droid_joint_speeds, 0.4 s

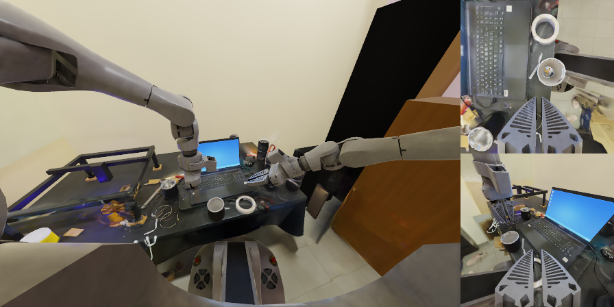R joints 25 -71 -139 -115 67 -5 23, 251 -68 168, 28 74 -61, 94 -35 0, 18. L joints -38 35 135 -111 -87 58 -18, 187 179 127, 0 1 -100, -95 -32 0, 12. Base. Camera -236 26 613, 86 0 -51, 0 -100 0

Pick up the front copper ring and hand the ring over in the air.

[0.00, 0.00, 0.00, 0.00, 0.00, 0.00, 0.00, 0.85, -0.21, 0.20, 0.32, -0.16, 0.79, -0.37, -0.59, 0.89, 0.000, 0.000, 0.000]
